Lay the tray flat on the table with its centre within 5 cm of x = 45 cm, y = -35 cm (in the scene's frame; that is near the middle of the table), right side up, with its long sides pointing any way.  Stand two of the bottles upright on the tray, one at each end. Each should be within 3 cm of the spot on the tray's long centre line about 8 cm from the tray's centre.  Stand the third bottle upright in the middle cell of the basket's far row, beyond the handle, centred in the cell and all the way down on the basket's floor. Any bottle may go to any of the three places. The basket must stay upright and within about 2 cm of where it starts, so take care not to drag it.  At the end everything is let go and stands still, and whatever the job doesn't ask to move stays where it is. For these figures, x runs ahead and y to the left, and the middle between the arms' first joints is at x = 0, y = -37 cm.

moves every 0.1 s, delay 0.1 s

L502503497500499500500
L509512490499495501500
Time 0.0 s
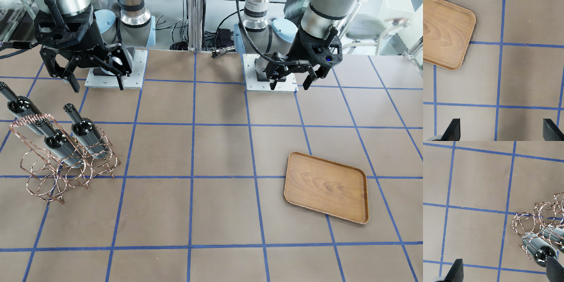C560 R448606339499600491402498483088 L561620361499600500400499491088

L519527479499490502500
L533545468498483504500
L547562459497476505500
L562579453496469506500
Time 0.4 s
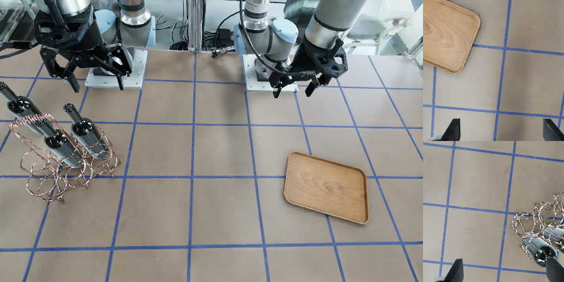C560 R448606339499600491402498483088 L566627355497600499402497482088

L576592453495464507500
L562575465495471506500
L570582470495468506500
L577588477494465507500
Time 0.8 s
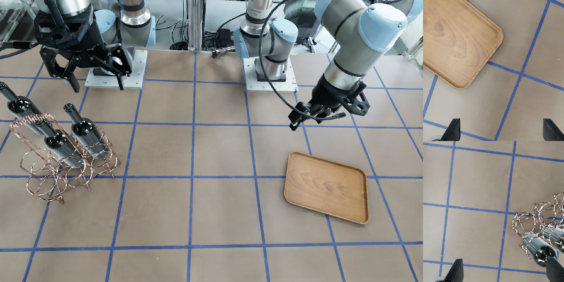C560 R448606339499600491402498483088 L582646345493600493410491457088

L588598484494460508500
L571578491495468507500
L574580499494466507500
L573580508494465507500
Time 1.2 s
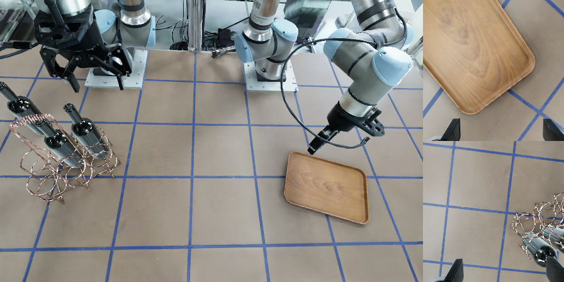C560 R448606339499600491402498483088 L601667341490599486427483433088

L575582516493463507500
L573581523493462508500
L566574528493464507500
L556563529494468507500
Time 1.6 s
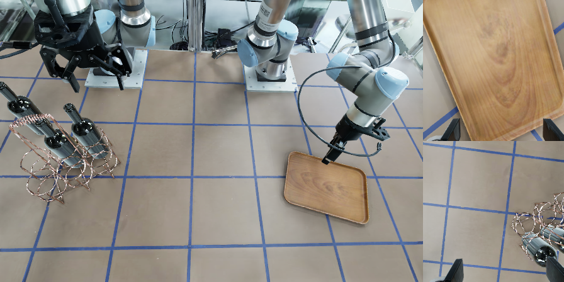C560 R448606339499600491402498483088 L619687345490597477452475416088

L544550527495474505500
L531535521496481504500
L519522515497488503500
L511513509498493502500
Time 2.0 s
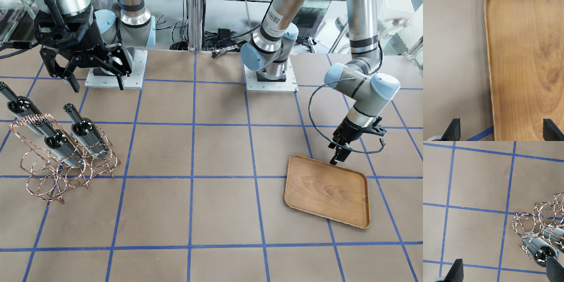C560 R448606339499600491402498483088 L629698351491595471471470409088

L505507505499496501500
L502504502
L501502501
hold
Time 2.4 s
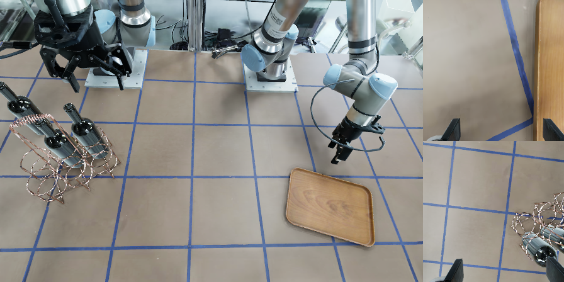C560 R448606339499600491402498483088 L630699352492595470474469409088

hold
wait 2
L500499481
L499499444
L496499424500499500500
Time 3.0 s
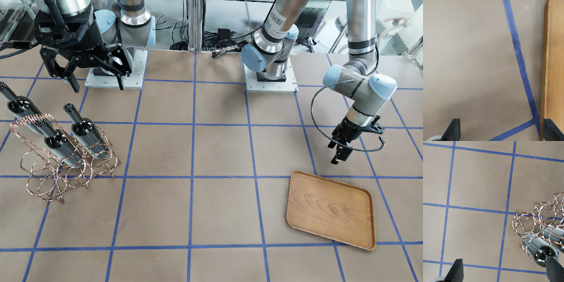C560 R448606339499600491402498483088 L630700350492595470475469408088

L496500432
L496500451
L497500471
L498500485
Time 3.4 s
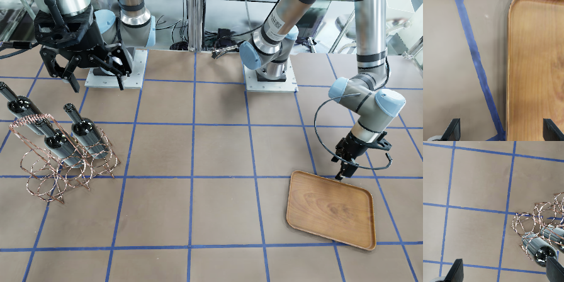C560 R448606339499600491402498483088 L630700335492595470476469408088

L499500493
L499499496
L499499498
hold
